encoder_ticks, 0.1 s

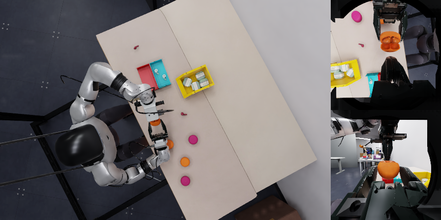R joints -18 -22 7 6 40 -7 70, 257 -24 152, 16 95 25, 99 -17 2, 49. L joints -117 57 -89 -7 -58 45 -60, 265 29 174, -3 -39 -92, -99 14 -2, 0. Camera 290 -60 1077, 3 8 -100, 92 -40 0
1839,1802,2131,2111,2509,1966,2847,49,713,2697,1034,1969,1393,2565,1364,0

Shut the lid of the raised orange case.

1839,1802,2131,2111,2509,1966,2847,6,762,2716,1042,1957,1391,2510,1395,0
